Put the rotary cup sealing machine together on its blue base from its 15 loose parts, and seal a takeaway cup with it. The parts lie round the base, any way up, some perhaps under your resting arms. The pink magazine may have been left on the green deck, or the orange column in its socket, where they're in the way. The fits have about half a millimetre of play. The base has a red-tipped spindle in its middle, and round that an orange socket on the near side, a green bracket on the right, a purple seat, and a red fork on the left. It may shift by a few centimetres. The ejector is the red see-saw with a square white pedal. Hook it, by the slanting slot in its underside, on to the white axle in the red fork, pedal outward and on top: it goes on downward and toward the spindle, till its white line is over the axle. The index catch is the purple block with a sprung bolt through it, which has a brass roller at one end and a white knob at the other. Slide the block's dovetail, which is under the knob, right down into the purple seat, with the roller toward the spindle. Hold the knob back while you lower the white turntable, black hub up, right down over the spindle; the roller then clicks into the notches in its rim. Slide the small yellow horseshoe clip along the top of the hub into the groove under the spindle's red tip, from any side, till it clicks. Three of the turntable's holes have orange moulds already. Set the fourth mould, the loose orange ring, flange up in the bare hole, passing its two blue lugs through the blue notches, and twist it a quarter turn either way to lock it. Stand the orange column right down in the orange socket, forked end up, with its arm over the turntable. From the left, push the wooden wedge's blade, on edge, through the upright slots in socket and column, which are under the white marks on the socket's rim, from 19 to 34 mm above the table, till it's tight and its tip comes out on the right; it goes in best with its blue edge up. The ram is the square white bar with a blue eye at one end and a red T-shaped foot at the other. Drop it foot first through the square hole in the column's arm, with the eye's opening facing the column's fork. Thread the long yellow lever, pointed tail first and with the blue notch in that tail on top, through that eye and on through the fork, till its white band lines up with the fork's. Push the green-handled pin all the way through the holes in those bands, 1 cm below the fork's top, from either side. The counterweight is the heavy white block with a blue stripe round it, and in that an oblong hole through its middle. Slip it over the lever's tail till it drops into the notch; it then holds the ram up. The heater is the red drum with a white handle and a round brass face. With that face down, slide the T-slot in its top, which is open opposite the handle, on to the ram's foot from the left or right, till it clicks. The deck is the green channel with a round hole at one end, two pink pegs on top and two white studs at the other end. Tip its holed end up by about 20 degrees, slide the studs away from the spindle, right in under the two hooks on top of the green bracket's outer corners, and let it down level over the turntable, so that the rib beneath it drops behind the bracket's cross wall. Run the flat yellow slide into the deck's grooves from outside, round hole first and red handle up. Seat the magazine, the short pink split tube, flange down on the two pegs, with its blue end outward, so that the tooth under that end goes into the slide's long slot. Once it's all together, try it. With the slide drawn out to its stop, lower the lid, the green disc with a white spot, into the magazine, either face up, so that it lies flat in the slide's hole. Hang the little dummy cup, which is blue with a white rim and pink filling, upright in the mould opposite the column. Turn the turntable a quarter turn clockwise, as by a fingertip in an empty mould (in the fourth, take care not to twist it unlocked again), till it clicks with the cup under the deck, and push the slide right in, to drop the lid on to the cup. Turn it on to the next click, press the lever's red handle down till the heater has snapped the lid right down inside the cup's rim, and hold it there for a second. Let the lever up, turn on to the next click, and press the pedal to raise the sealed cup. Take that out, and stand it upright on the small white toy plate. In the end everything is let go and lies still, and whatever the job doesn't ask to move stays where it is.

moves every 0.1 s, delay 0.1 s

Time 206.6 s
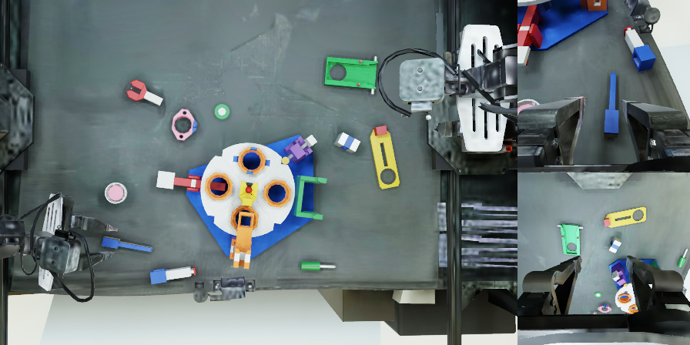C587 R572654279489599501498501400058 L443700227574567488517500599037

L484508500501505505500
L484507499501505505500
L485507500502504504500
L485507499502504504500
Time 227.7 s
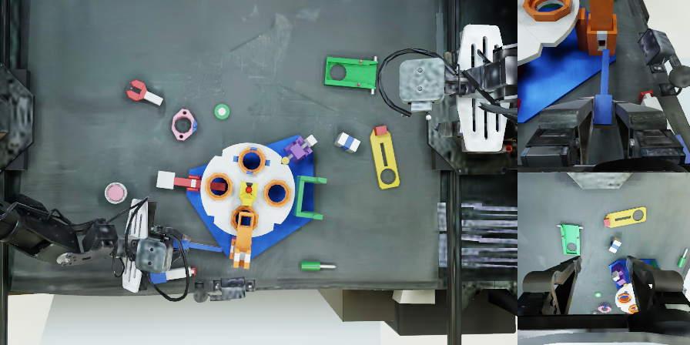C587 R572654279489599501498501400058 L476704224574566488514502599015

L500506503
L500506503
L501504503
L500502501
hold
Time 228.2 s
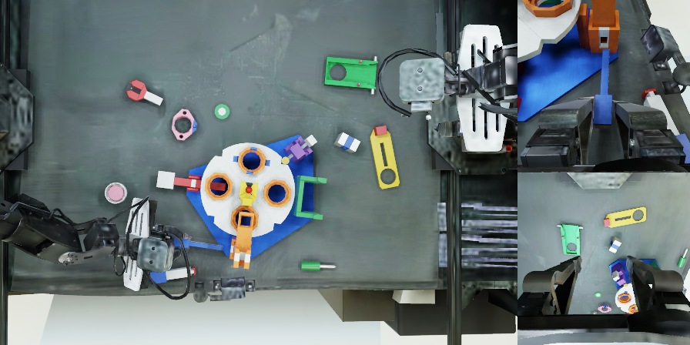C587 R572654279489599501498501400058 L476706225573567489514502599015

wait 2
L502501500
L503501499500499500490
L505501500
L505500499
L506500500
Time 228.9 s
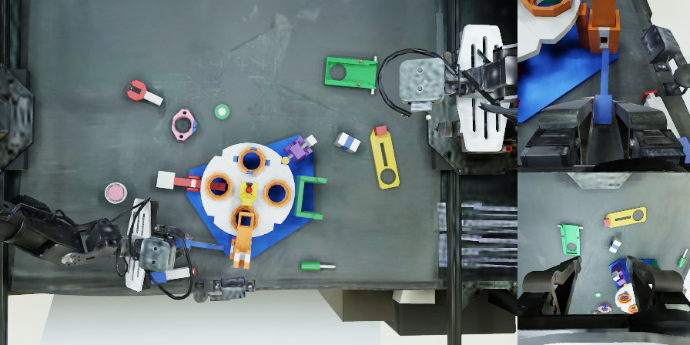C587 R572654279489599501498501400058 L477706225573567489513502599015

L506500500
L506499500
L506499500
L505500500
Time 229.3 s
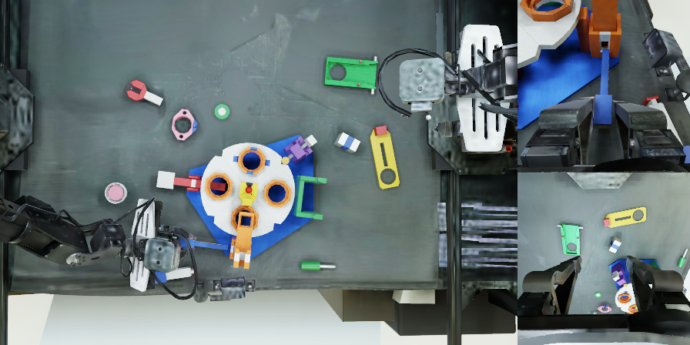C587 R572654279489599501498501400058 L479706225573567489513502599015

L505500499
L507499499
L508500499
L509499499
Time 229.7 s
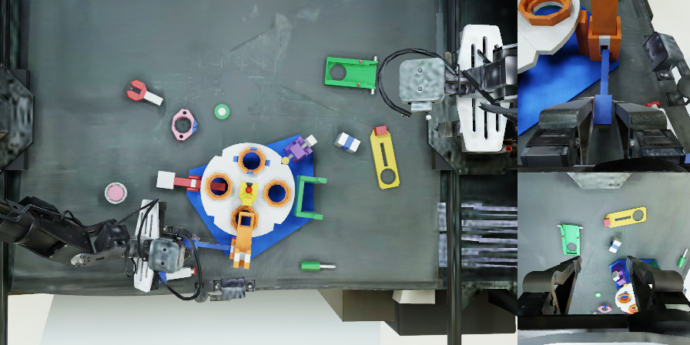C587 R572654279489599501498501400058 L481706224573567490513502599015

L506498498
L503499499
hold
L501499499
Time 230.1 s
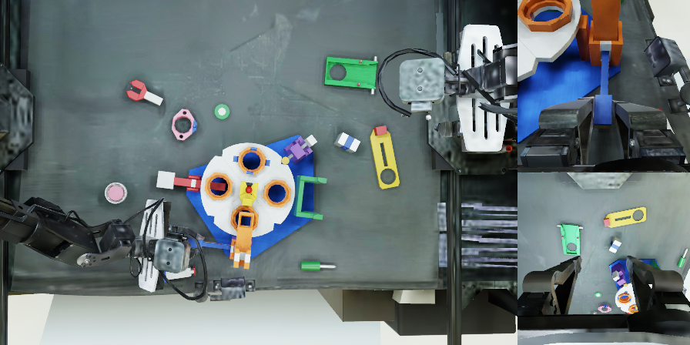C587 R572654279489599501498501400058 L482706224573567490512502599015

L505499499
L509499498
L512499498
L512499498500500499490
L507500499
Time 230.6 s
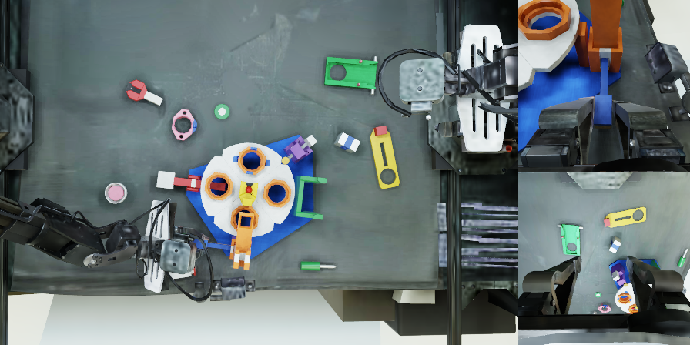C587 R572654279489599501498501400058 L485706224573567490513502599015

L506500499
L508499499500500498490
L508499499
L508500499
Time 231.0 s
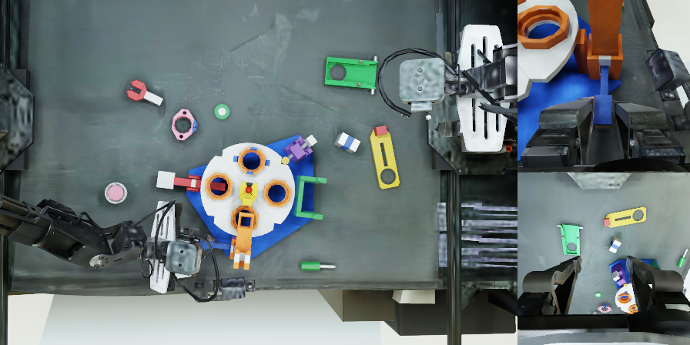C587 R572654279489599501498501400058 L487706224574566490513501599015

L509500499499500498490
L509500499
L507499500
L505499500
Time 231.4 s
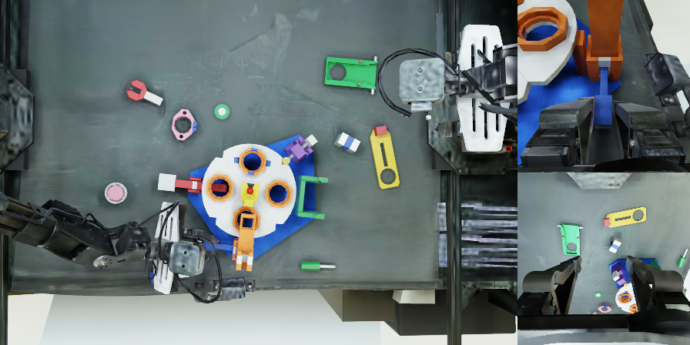C587 R572654279489599501498501400058 L489707223575565489514501599015

L504498501
L505498501
L505498501
L504498501
L504499502
L504498501
L504497501
L504497501
L504498502
L504498501
L504498501
L503498500500498500490
L502498501500496501490
L505498500499497500490
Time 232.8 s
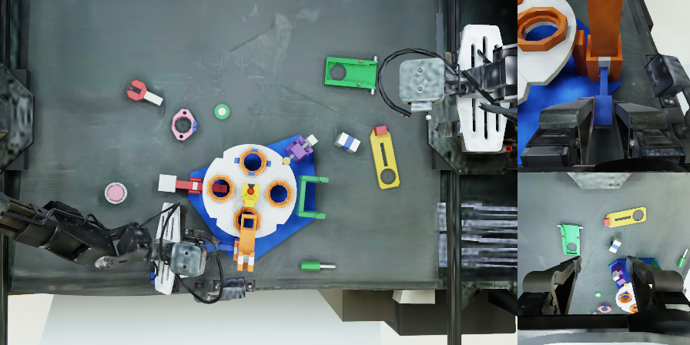C587 R572654279489599501498501400058 L489707223575566490513501599015

L508498500499498499490
L507498500
L505498499
L505499500
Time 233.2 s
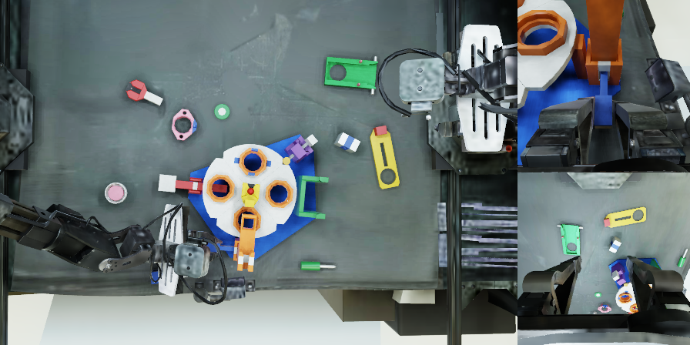C587 R572654279489599501498501400058 L491706222575566491511501599015

L505499499
L504499500
L503499500
L502499500
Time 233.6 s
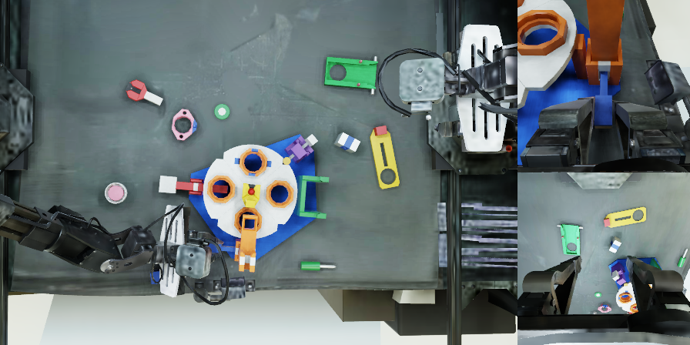C587 R572654279489599501498501400058 L491707222575565491511502599015

L502499501
L502499500
L503499501
L503499501
L503499501
L502499500
L502499500
L502499501
L502499501
L502499500
L502499501
L502499501500499499514
L502499501500499499512
L502499501500499499509
L501498500
L501498499
